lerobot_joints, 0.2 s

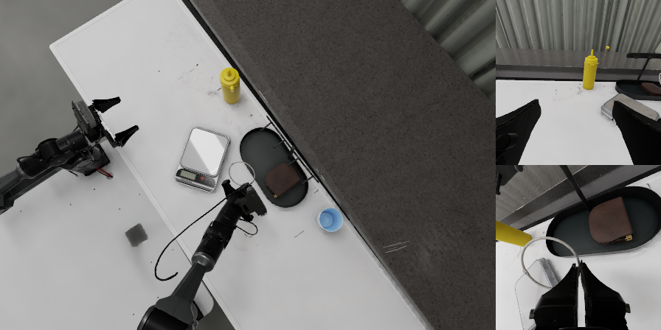R joints 30 98 -48 4 -1 37, 371 -79 106, 64 36 -68, 1 -89 -46, 4. L joints 0 -1 3 -5 13 -1, 186 297 175, 98 1 -17, 1 -100 0, 100. Camera 316 -169 1096, 10 14 -98, 83 -55 0
{"right_j1.pos": 30.1, "right_j2.pos": 98.0, "right_j3.pos": -48.5, "right_j4.pos": 4.3, "right_j5.pos": -1.4, "right_j6.pos": 36.7, "right_grip.pos": 4, "left_j1.pos": 0.1, "left_j2.pos": -1.4, "left_j3.pos": 3.2, "left_j4.pos": -4.8, "left_j5.pos": 13.5, "left_j6.pos": -1.5, "left_grip.pos": 100}

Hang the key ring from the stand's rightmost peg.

{"right_j1.pos": 25.9, "right_j2.pos": 97.0, "right_j3.pos": -43.6, "right_j4.pos": 6.3, "right_j5.pos": -19.0, "right_j6.pos": 25.5, "right_grip.pos": 0, "left_j1.pos": 0.1, "left_j2.pos": -1.4, "left_j3.pos": 3.2, "left_j4.pos": -4.8, "left_j5.pos": 13.5, "left_j6.pos": -1.5, "left_grip.pos": 100}
